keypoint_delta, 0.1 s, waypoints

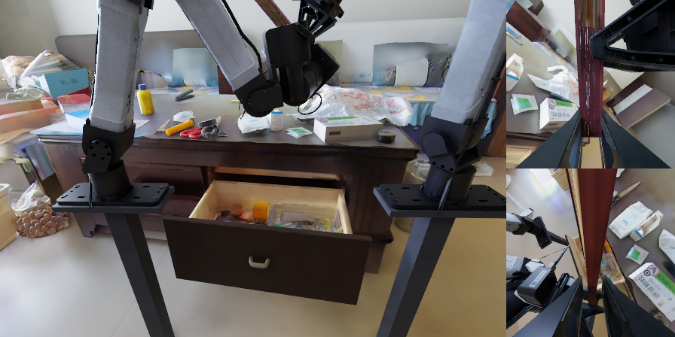R 111 1 644, -54 83 12, 51 21 83, 29. L 148 60 616, 43 -10 90, 57 -74 -35, 21. Camera 801, -1 45 89, 100 3 0

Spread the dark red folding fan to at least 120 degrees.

R512493474492494535504486540 L500500500495507503506493496
